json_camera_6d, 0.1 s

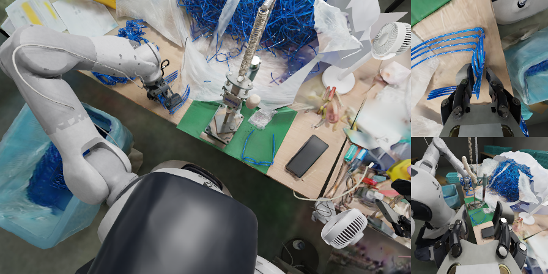R 390 116 469, -64 -73 23, 77 -63 13, 59. L -186 -160 949, 8 39 92, -78 59 -19, 25. Camera 921, 0 -20 -98
{"right": {"position": [0.390, 0.116, 0.469], "rotation": [-0.053, -0.258, -0.965, 0.765, -0.631, 0.127], "gripper": 0.059}, "left": {"position": [-0.186, -0.160, 0.949], "rotation": [0.618, 0.702, -0.353, -0.782, 0.594, -0.189], "gripper": 0.025}}

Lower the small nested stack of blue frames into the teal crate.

{"right": {"position": [0.390, 0.116, 0.469], "rotation": [-0.053, -0.258, -0.965, 0.766, -0.630, 0.126], "gripper": 0.060}, "left": {"position": [-0.190, -0.162, 0.928], "rotation": [0.658, 0.670, -0.344, -0.748, 0.634, -0.197], "gripper": 0.000}}
